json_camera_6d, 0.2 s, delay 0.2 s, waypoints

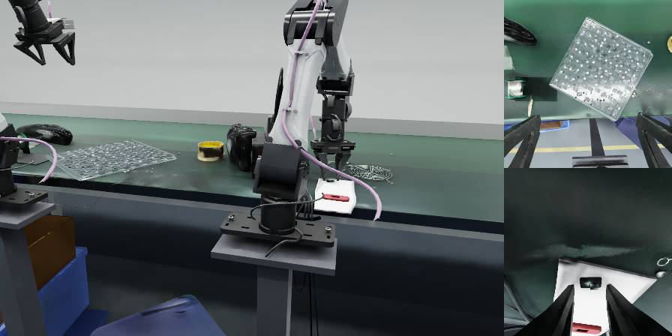R 203 19 936, 0 99 15, 100 0 1, 29. L -524 -288 972, 13 70 70, 97 7 -25, 90. Camera 337, 0 -95 -32
{"right": {"position": [0.203, 0.019, 0.936], "rotation": [-0.010, -0.150, 0.989, 1.000, 0.002, 0.010], "gripper": 0.029}, "left": {"position": [-0.524, -0.288, 0.972], "rotation": [0.224, -0.707, 0.671, 0.966, 0.067, -0.251], "gripper": 0.090}}

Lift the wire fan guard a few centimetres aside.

{"right": {"position": [0.213, -0.017, 0.927], "rotation": [-0.020, -0.148, 0.989, 1.000, 0.005, 0.021], "gripper": 0.028}, "left": {"position": [-0.524, -0.288, 0.972], "rotation": [0.224, -0.707, 0.671, 0.966, 0.067, -0.251], "gripper": 0.090}}
